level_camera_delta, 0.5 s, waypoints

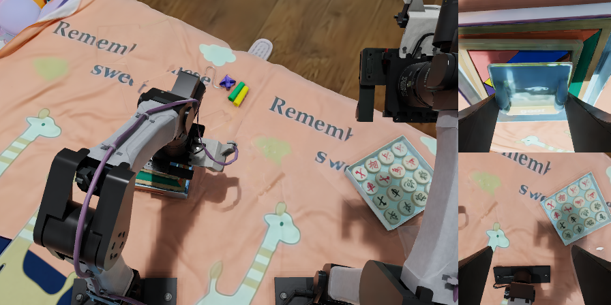R 260 554 272, 1 89 46, 100 -1 -1, 87. L -135 830 296, -6 100 2, -21 0 -98, 70. Camera 879, 2 94 34, 100 -2 0

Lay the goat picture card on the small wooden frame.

R500500500500500500500 L504490504505501500497
